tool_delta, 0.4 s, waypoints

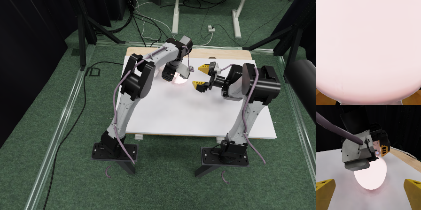R 206 729 569, -92 6 38, 39 2 92, 94. L 71 763 626, -8 95 31, -40 26 -88, 74. Camera 824, 0 88 48, 100 0 0

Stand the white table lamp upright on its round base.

R500500500500500500501 L499502462499500500501
